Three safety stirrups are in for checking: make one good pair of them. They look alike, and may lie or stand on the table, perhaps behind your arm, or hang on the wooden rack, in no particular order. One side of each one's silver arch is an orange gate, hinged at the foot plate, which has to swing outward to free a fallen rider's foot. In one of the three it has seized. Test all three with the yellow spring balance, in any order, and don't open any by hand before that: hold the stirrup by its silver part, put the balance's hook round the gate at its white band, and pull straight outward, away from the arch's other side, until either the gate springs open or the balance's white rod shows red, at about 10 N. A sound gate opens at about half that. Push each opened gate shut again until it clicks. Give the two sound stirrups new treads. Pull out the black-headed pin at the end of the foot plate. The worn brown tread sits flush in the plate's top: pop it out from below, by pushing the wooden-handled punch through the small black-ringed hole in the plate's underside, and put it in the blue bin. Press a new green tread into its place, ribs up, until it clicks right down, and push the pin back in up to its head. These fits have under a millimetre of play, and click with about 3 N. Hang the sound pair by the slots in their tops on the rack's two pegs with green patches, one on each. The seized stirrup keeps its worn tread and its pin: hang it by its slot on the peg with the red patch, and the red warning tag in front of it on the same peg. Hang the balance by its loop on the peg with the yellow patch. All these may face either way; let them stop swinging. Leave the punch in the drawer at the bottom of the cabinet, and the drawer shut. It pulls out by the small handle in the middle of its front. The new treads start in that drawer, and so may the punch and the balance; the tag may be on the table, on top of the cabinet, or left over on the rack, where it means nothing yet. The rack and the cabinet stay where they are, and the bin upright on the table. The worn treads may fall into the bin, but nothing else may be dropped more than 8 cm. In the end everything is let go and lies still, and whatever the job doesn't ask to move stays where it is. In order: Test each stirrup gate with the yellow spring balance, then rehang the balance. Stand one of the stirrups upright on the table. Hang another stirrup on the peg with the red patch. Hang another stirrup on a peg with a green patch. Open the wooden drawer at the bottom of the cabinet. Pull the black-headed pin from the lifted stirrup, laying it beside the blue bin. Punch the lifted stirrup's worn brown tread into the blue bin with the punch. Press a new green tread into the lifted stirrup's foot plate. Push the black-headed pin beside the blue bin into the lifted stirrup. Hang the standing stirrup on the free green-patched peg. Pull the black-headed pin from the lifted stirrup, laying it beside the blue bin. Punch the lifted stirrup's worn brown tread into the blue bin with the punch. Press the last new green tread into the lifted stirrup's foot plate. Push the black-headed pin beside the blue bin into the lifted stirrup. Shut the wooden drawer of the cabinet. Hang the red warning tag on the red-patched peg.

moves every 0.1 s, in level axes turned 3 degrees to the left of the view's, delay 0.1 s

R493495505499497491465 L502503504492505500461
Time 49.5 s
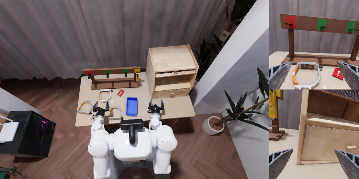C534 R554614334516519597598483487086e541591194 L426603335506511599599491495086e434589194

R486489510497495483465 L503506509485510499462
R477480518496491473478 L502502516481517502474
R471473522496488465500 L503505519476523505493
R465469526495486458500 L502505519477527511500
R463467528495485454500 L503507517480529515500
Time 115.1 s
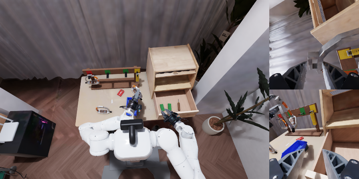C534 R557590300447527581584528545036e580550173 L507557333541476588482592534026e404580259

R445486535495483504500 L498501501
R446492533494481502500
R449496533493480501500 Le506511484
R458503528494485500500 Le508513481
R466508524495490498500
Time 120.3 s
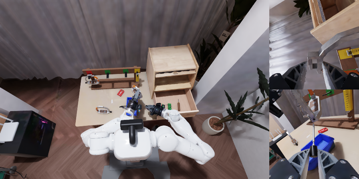C534 R527602312424537554565538565015e604557209 L507557333541476588482592534026e408587249

R496515508495511471490
R484523527497512473490
R479534534498510478490e482557557
R480544536499511483490e461571544
R482549530501512491490
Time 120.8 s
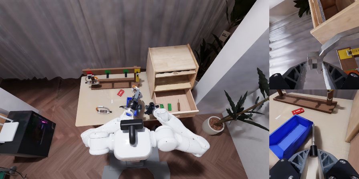C534 R527617320462569562589507546015e602565220 L507557333541476588482592534026e408587249

R486551519501511495490
R495547507499507497490
R496539501499504500490
R500527500
R500520498
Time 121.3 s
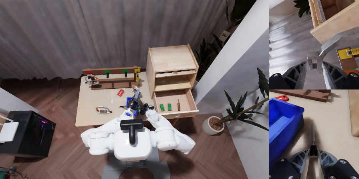C534 R523638327476570567594500533015e589582226 L507557333541476588482592534026e408587249

R501510499
R500505500
hold
hold
hold
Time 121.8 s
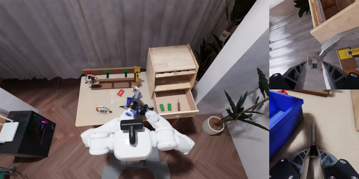C534 R523641327476570567594500533015e588583226 L507557333541476588482592534026e407587249

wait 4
R500500500500500500519 L492502499500499501490
R500500500500500500519 L484503498501499502490
R500500500500500500516 L476504497501499503490
L472504497501499504490
L475504498502500503490e480490480
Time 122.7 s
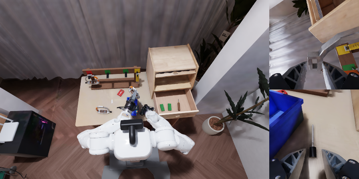C534 R523642327476570567594500533033e588583226 L500558332541476588478591535026e402584246

L480503499502500502490e486493481
R502488495 L488503500
R504476491 L496500500
R506464487497502498507
R507459485494505497507
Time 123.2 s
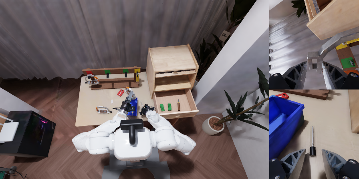C534 R524636324478572566595500532034e589582225 L494559332542476588476590536026e396581240

R510447488490511497500
R515440490486516496500
R523437500487517497500e539462581 Le503503495
R539437502484517493500e585388615 Le503504495
R566443501482518489500e587368593
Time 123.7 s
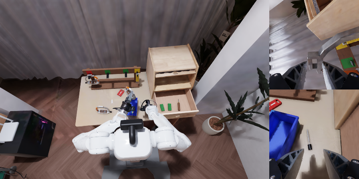C534 R527617320489582556599503516039e584587229 L494559332542476587475590537026e396581240

R597451500480523486500e570371553
R615466504484525487500e552393507
R608478510490521492500e535424478
R585498511496513496500
R566513506498507499500
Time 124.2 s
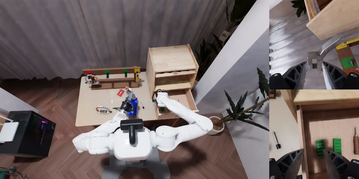C534 R559601322508593536600494493039e610544248 L494559332542476588476590536026e396581239

R566520503498505500500
R565524501498505500500
R565527499499504500500
R563528498500503501500
R558525496500503502500
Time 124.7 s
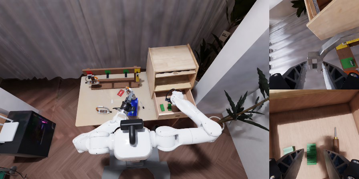C534 R592612326509593535599496485039e614530235 L494559332542476588476590536026e397582239

R551522496501502502500
R538516497501501501500
R529511496500501501500
R514505498
R507502498
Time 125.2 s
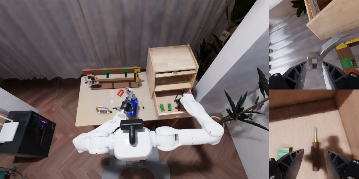C534 R611620325506593537599500484039e614526232 L494559332542476588476590536026e397582239

hold
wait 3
R501512500501499500500
R501523501501498500500
R499531499
R498529501499499501500
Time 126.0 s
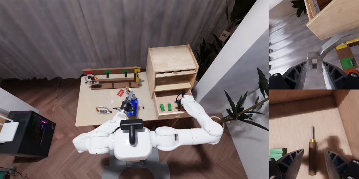C534 R612626325506592538599500485039e614528233 L494559332542476588476590536026e397582239

R499525502
R500521503
R499515503
R499511502
R499506501
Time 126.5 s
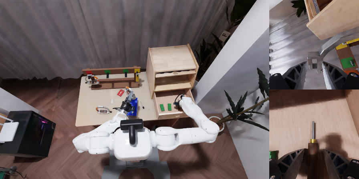C534 R612636327505593537599500486039e614535236 L494559332542476588476590536026e397582239

R499503500
R499501500500500500460
R499500500500500500460
R500500500500500500475
R499500500500500500481
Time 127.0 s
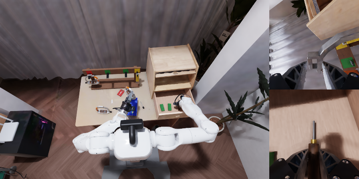C534 R612637327505593537599500486020e613535237 L494559332542476588476590536026e396581239

R499500500500500500481
R499500500500500500481
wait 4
R500488500 L499505502499502509490
R500475500 L499510504498505518490
R502462503 L496513509499509528490
R502459503 L496515511499512534490
R500456502501492497490 L494517514502515538490
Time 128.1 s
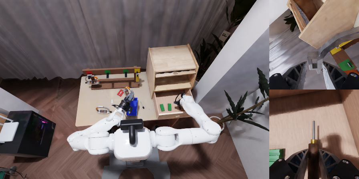C534 R612628326505593536599501486020e614530234 L494565333556494583453580538026e389572243

R498455501500484494490 L495517514505519539490
R486449499499474491490 L493519516507521538490
R474445498498466489490 L493519516509523537490
R462448499498465490490 L492521515510525535490
R455453499498467491490 L491521514511527533490
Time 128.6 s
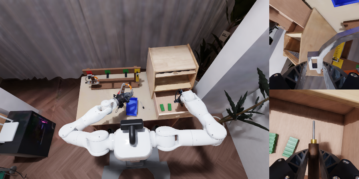C534 R604604325502594534595488528020e614520230 L494577338576534556435532569026e382556253

R447462501498467492490e498489509 L491521511512530530490
R442469504498467493490e497485518 L490520509512531528490
R437484505497466494490 L488522505512533526490
R431492507497463495490 L488522501512535524490
R426504511497461496490e477447553 L485523497511536522490
